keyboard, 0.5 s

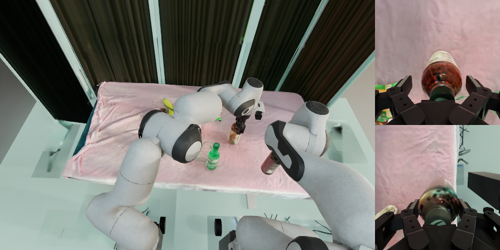R 416 833 423, 0 100 0, -11 0 -99, 58. L 299 956 657, 0 100 0, -7 0 -100, 85. Camera 1098, 2 82 57, 100 -2 0

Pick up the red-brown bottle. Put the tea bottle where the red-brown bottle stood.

R> x40 L> a36 r56 w2 i1 q13 l1 x1
